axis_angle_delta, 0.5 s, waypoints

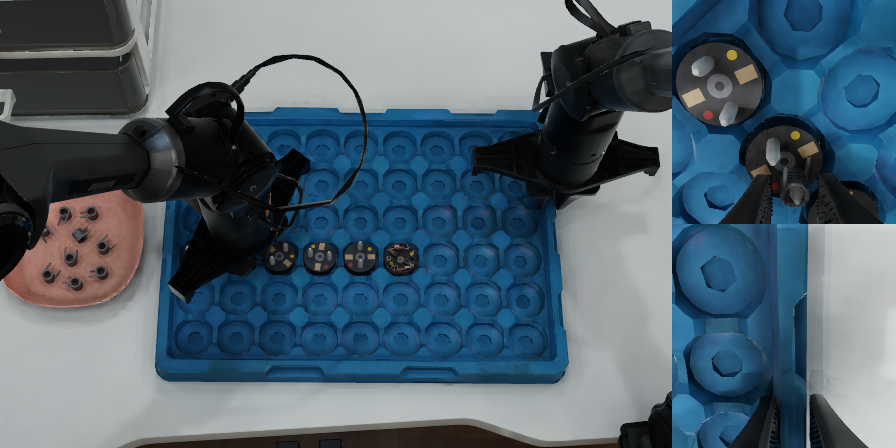R 271 -249 30, 1 0 -100, -9 -100 0, 12. L 230 40 32, 1 -1 -100, 72 -69 1, 18. Camera -160 -11 970, 40 -3 -91, -8 -100 0

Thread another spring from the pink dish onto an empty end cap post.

right rotation: -0.40 0.20 -0.90 0.1; gripper: 0.0
left position: 1.7 4.2 2.9; rotation: 0.16 -0.26 -0.95 12.2; gripper: 1.8
